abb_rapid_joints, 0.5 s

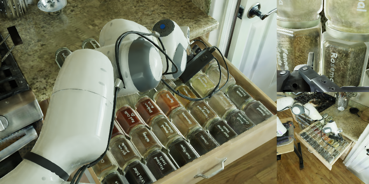R joints -6 78 -22 -66 9 167 -46, 760 -326 -110, 33 -38 -87, -44 75 -49, 78. Camera -213 -115 852, 67 -1 -74, -1 -100 0
MoveAbsJ [-5.8,78.1,-21.8,-66.3,9.1,166.7,-46.1], vmax, fine, tool0;
g_MoveTo 78.3;

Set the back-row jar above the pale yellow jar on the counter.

MoveAbsJ [-7.6,79.2,-20.6,-63.5,9.2,164.0,-47.1], vmax, fine, tool0;
